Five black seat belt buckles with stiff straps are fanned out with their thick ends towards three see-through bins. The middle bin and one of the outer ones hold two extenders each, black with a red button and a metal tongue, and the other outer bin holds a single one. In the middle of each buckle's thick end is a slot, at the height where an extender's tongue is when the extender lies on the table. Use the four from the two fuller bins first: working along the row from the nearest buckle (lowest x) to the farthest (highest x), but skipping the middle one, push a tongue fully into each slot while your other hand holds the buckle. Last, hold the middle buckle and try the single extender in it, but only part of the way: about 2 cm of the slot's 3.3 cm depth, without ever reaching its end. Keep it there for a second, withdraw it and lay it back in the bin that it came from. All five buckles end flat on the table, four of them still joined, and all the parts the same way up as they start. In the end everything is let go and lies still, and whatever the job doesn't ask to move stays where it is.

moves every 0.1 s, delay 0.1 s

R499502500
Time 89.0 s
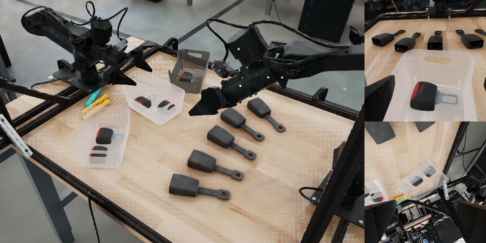C540 R509620409426566513451460422080 L469643479581528449445505416080

R495508498503498500500
R490517495506496500500
R487526493508495500500
R486531491510494500500
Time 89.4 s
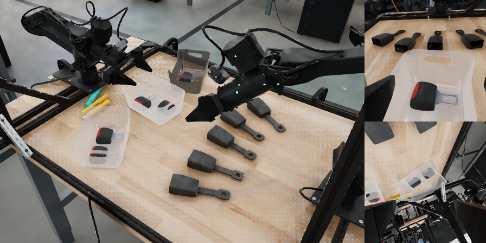C540 R505626407425564513456465418080 L469643479581528449445505416080

R486536487512492500500
R488538484513492500500
R491538481513492501500
R496537480514492501500
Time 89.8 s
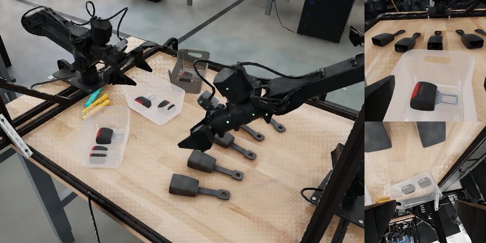C540 R500640400423562515465480408080 L469643479581528449445505416080

R500535480513492501500
R503531482512492501500
R505525483511493501500
R507520486509495501500
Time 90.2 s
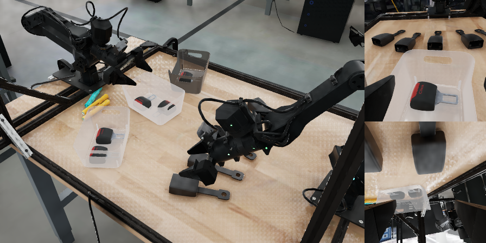C540 R501653393420557517477496403080 L469643479581528449445505416080

R507515490507497501500
R505509495504498500500
R502504498
hold
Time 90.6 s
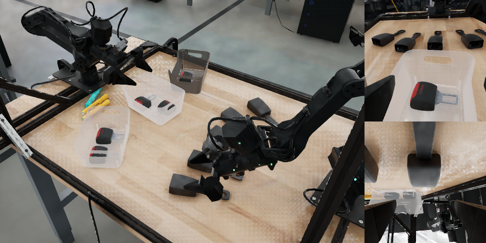C540 R503657390419556518480502402080 L469643479581528449445505416080

hold
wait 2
L500500499500500501500
L499499497499501504500
L497498494498501509500
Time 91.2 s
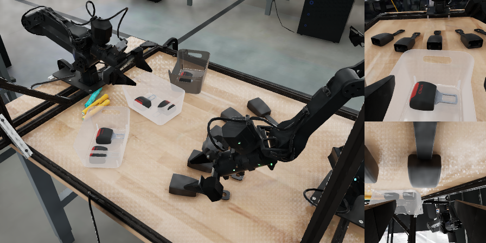C540 R503657390419556518480502402080 L469643479581529449445505417080

L495497490498501514500
L493496486498501517500
L493496484499500520500
L492496480500500523500
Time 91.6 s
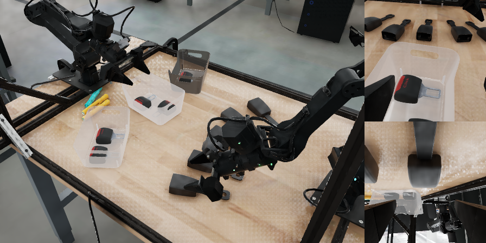C540 R503657390419556518480502402080 L466641473571545446444490418080

L491496478501499525500
L489497476503498526500
L487498474506496526500
L486498473508494526500
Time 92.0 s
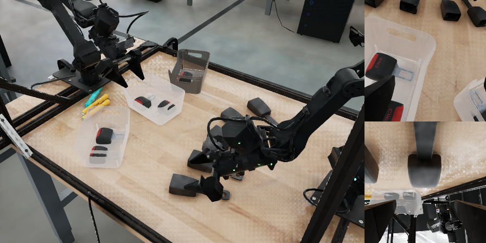C540 R503657390419556518480502402080 L462641464551571451453475415080

L485500472510493525500
L484500471511492522500
L481503471513492520500
L480505473515491517500
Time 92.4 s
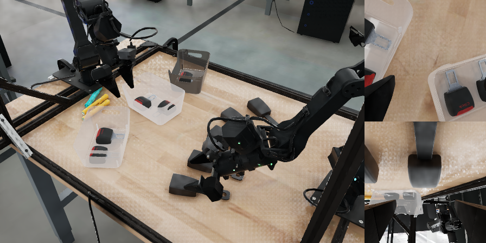C540 R503657390419556518480502402080 L455642453530590468471477407080

L479506474517491514500
L479506476517491511500
L479507478516491509500
L479508481515492506500
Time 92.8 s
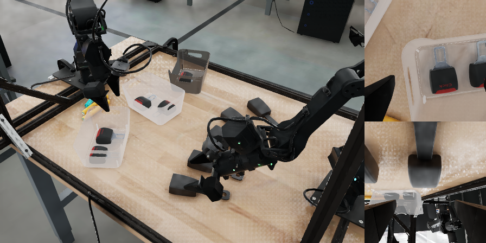C540 R503657390419556518480502402080 L446644443517598493485496401080

L481508484514493503500
L483508487513494501500
L486506490510495501500
L489505493508497501500
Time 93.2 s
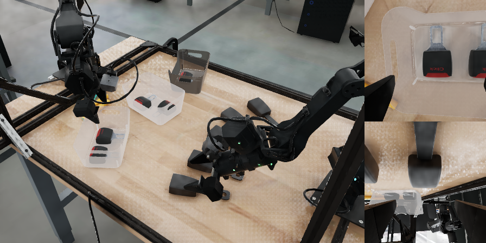C540 R503657390419556518480502402080 L439647438514598512493513401080

L494503496505498500500
L497502499
hold
hold
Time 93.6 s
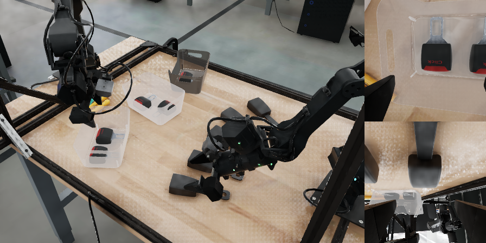C540 R503657390419556518480502402080 L438648437513598516495517402080

hold
hold
R500503500500500500480 L501506501500500500480
R499505500500500500480 L502511501500500500480
R499507500500500500487 L502515501500499500488
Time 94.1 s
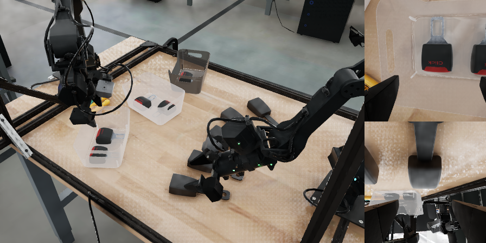C540 R503658390419556518480502402062 L438650437513598516495517402062

R499507501 L502514501
R499507501 L501515501
R499507501 L501515501
R499507500500501499500 L502515501500499500500
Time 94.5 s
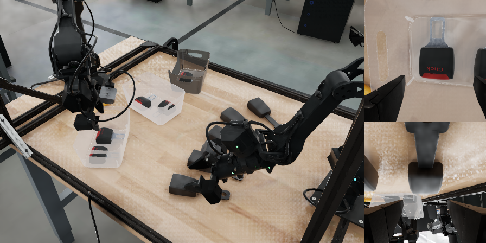C540 R502661390419556518480502402060 L439656438513598516496517401061

R499507500 L502514502
R498507500 L502515502
R498506500 L502515502
R499507500 L502514503
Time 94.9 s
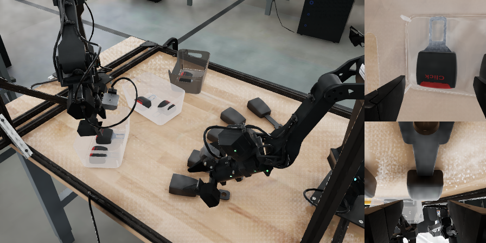C540 R502663390420556518479502402060 L439662438513598516497517401061

R499506500 L502514502
R498507500 L502515502
R498507500 L502515502
R498508500 L502513502
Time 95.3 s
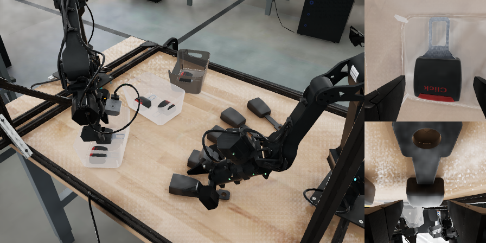C540 R501666390420557518479502402060 L440667439513598516497517401061

R498509500 L501511502
R498507501 L501508502
R498506501 L501505501
R499503500500500500460 L500503500500500500460
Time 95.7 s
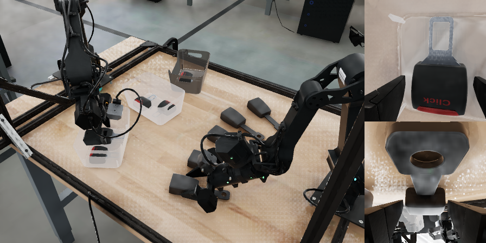C540 R501669391420557519479502402060 L441671440513598516497517401061

R499501499500500500460 L500501500500500500460
R499499500500500500460 L500500501500500500460
R500500500500500500460 L500501501500500500460
R500500500500500500460 L499500500500500500460
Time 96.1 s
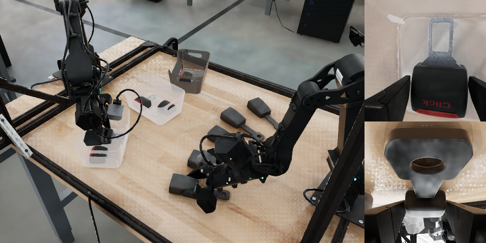C540 R500670391420557519479502402050 L441671440513598516497516401051

R500495499 L500496500
R500490499 L499492499
R495478509500503500490 L499481496
R490469518500507500490 L499473495
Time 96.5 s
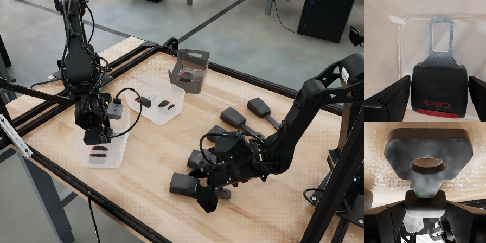C540 R500666391420557519478502402050 L441668439513598516497517401051

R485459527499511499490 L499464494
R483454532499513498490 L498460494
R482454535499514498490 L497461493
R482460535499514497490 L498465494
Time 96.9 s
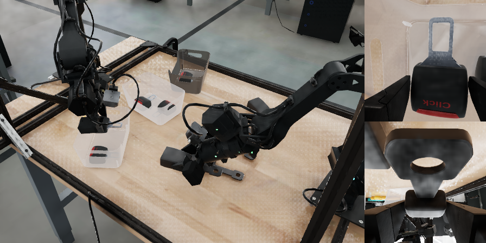C540 R493649403426560531462502407049 L440653437513598516497517401051

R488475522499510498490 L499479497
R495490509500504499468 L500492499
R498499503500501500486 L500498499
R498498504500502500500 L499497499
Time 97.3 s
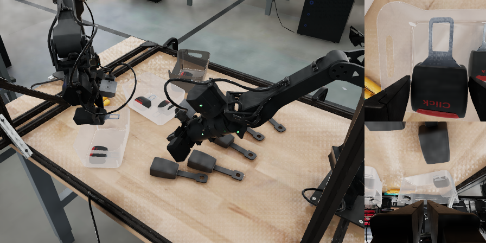C540 R490643409430561537454502411000 L440648436513598516497517401051

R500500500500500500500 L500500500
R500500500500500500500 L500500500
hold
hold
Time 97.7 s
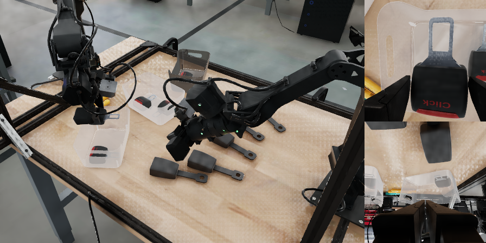C540 R490643410431561538454502411000 L440648436513598517497517402051

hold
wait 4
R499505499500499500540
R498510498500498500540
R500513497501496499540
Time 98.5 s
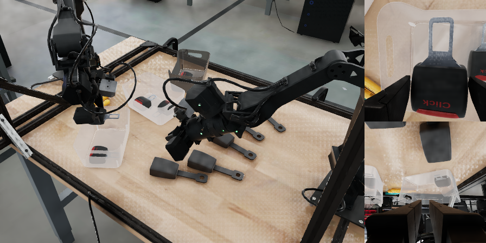C540 R489644410430561537454502411029 L440648436513598516497517401051

R501512496501494498531
R501514495501493498518
R501514494501493498508
R502514494501492498500
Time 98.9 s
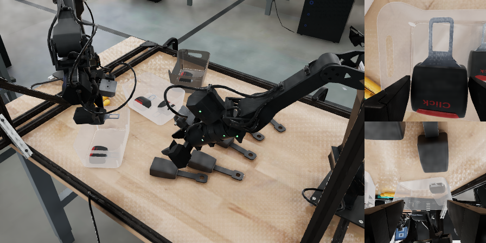C540 R490649407428562532462504407059 L440648436513598516497517401051

R502513494501492498500
R502513495501493499500
R501512495501493499500
R500513496501495499500
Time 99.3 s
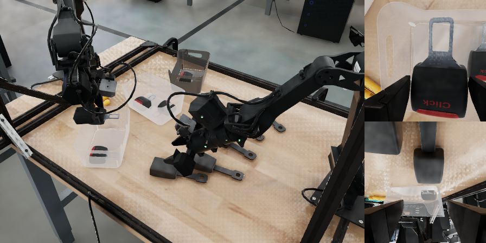C540 R490654405427563525472506404059 L440648436513598516497517401051

R499512497500496499500
R499513499
R498511501
R498512500
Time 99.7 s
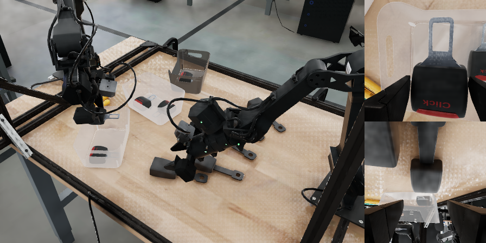C540 R490659405426564522476506403059 L440648436513598516497517401051

R498511500
R498512501
R497512501
R498512501
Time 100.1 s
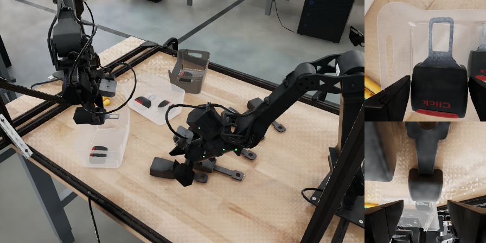C540 R489663405426564522476506403059 L440648436513598516497517401051

R498512500
R498510500
R498509500
R499506501
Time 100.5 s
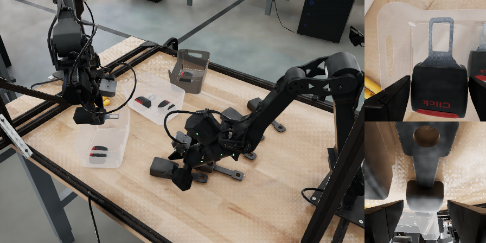C540 R488668405426564522476506403059 L440648436513598516497517401051

R499504501
R499503500501500500460
R500501500501501500460
R500500500500500500460
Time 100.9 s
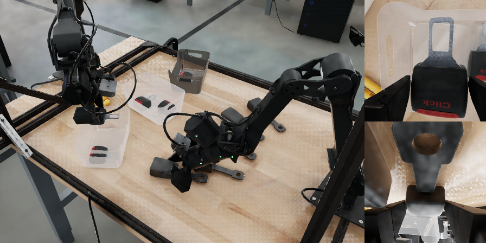C540 R487669405426563523476507403050 L440648436513598516497517401051

R500501500500500500460
R500501501500500500460
R500496500
R500491500
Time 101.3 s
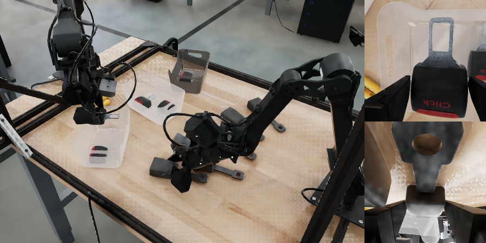C540 R488669405426564523476507403049 L440648436513598516497517401051

R501486501500502500490 L500499500
R501483503500503500490
R501483504500503500490 L500498499
R501484503499503500490 L500498499
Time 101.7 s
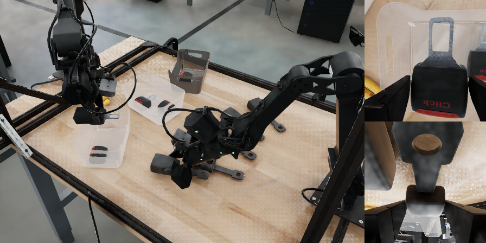C540 R489664406428565525473507404049 L440647436513598516497516401051

R501486503500503500490
R501485503500503500490
R501485504500503500490 L500499500
R501483504500504500490 L500498500
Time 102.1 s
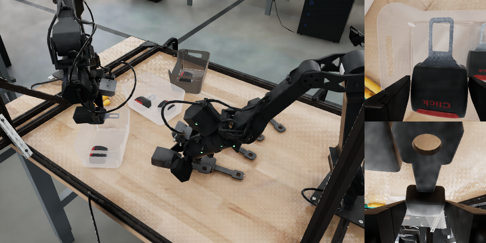C540 R489658407430566528469507405049 L440647436513598516497516401051

R501483504499504500490
R502484503499504500490 L500498500
R501485503500503500490
R501486503500503500490
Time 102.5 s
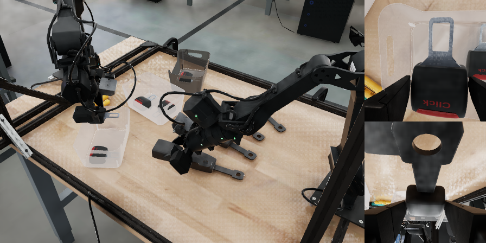C540 R490653409432567531464507407049 L440646436513598516497516401051

R501487503500503500490 L500499499
R501489503500503500490
R501489503500503500490
R501489503499503500490 L500499500
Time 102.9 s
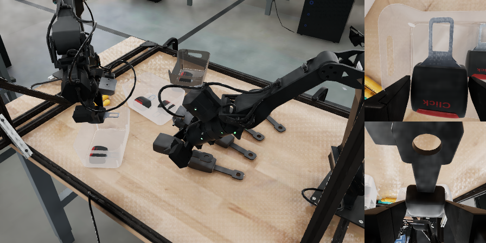C540 R491649410434567534460507408049 L440646435513598516497516401051

R501490503499503501490
R500491502
R500492502500502500490
R500493502
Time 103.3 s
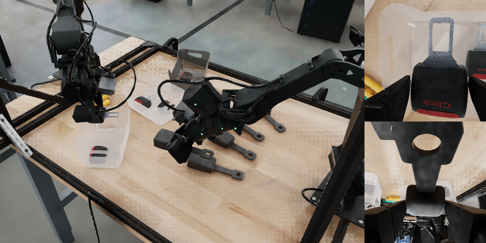C540 R491646410436568535458507410049 L440646436513598516497516401051

R501493502500502500490 L500499500
R500493502
R500493502500502501490
R499495501
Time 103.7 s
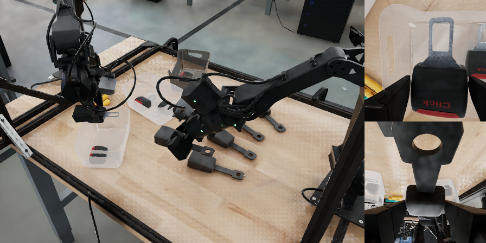C540 R492644411437569536456507411049 L440646435513598516497516401051

R500495501
R500495502500502500490
R500494502
R500494502500502500490 L500499500
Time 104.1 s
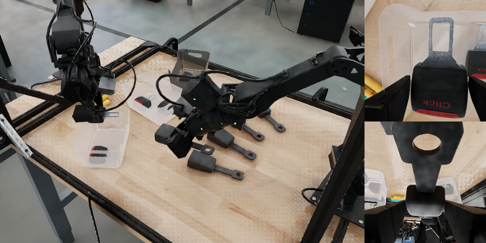C540 R492643412438569538453507412049 L440646435513598516497516401051

R501494502500502500490
R501494502500502500490
R500494502500502501490
R500496501
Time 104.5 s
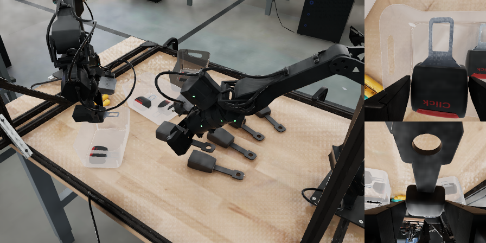C540 R493641413440569539451507413049 L440645435513598516497516401051

R499497500
R499497500
R499498501
R499498501
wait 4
L502500499500501500490
L508500496500504500490
L517499492499508499490
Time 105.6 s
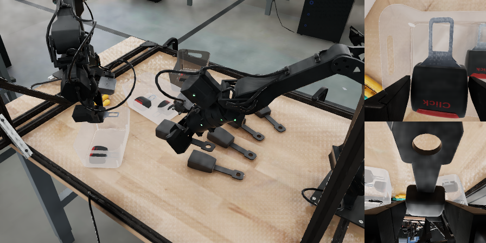C540 R493641413439569540451507413049 L441645435513598515496516401051

L525500489498513499490
L531500487498515498490
L535499487499517497490
L538499489499518497490
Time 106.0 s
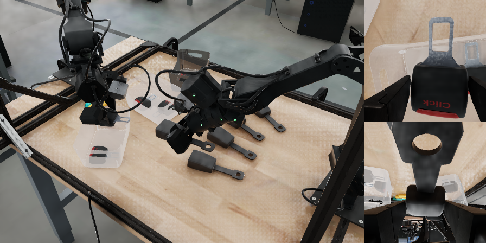C540 R493641413439569540451507413049 L452646430518598511477515404051

L539499490499517496490
L537499492500515496490
L532498494501513496490
L525498496501511497490
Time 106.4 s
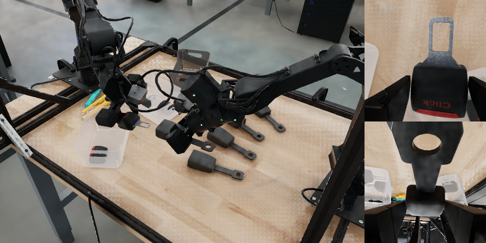C540 R493641413439569540451507413049 L467646427523597506457515411051

L515498498500507498490
L506499499
hold
hold
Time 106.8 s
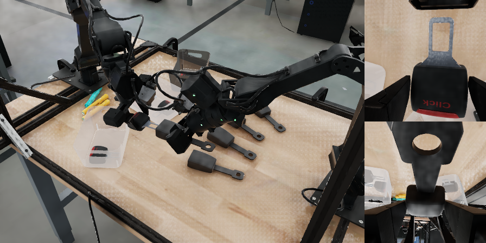C540 R493641413439569540451507413049 L471645426525597504452516414051

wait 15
L502499499
L504498497501500501490
L506498496
L507499496
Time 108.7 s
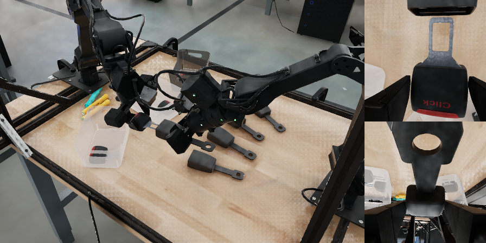C540 R493641413439569540451507413049 L472645426524597505452517414051

L506501496
L505503497
L506502497
L506500497
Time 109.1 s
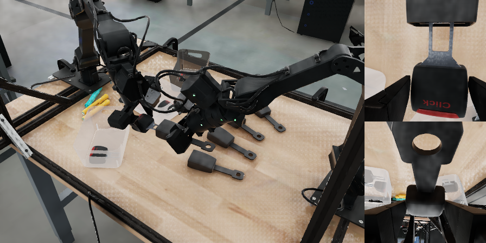C540 R493641413439569540451507413049 L475645424524597505452516414051

L505499497
L504500498
L504500498
L504499498
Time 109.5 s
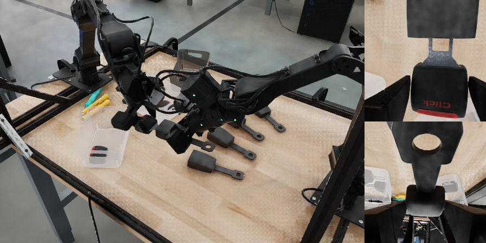C540 R493641413439569540451507413049 L477645423524597505452516414051

L503500498
L503500498
L503500498
L504499497
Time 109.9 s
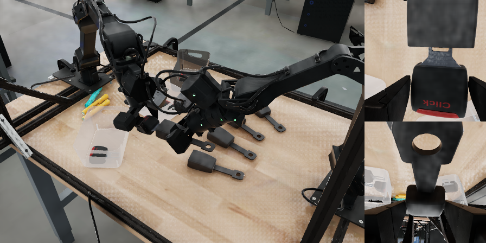C540 R493641413439569540451507413049 L478645422524597505452516414051

L504500498
L503501498
L504500498
L504500498
